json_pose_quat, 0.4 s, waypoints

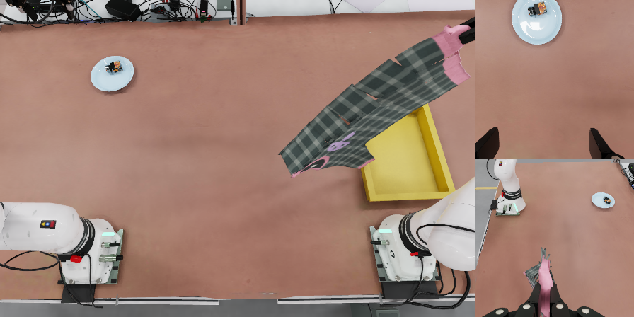R 232 -341 690, 4 68 -73, 100 -4 1, 12. L 507 482 484, -5 1 -100, 6 -100 -1, 89. Camera -97 5 1028, 36 1 -93, -1 -100 -2
{"right": {"position": [0.232, -0.341, 0.690], "rotation": [0.248, -0.669, -0.647, -0.267], "gripper": 0.012}, "left": {"position": [0.507, 0.482, 0.484], "rotation": [0.004, -0.999, -0.029, 0.025], "gripper": 0.089}}

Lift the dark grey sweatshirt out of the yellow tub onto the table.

{"right": {"position": [0.246, -0.312, 0.700], "rotation": [0.252, -0.656, -0.665, -0.252], "gripper": 0.000}}
